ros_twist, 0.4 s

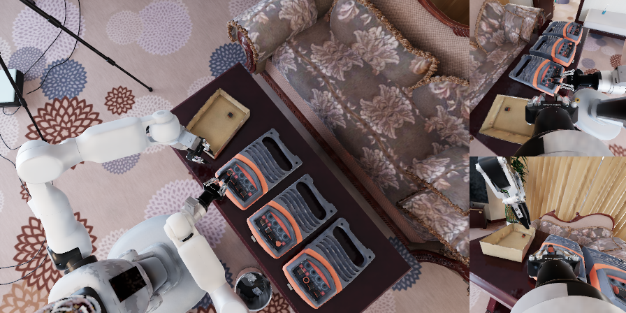R 589 150 127, 88 27 -38, 37 -90 21, 20. L 556 226 202, 26 -40 -88, -88 -48 -4, 30. Camera 500 -24 1447, 11 16 -98, 84 -55 0

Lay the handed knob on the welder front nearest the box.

right_twist: {linear: {x: 0.011, y: 0.002, z: -0.063}, angular: {x: 0.25, y: 0.70, z: -0.36}}
right_gripper: {position: 0.007}
left_twist: {linear: {x: -0.079, y: 0.142, z: 0.010}, angular: {x: 0.00, y: 0.00, z: 0.00}}
left_gripper: {position: 0.031}
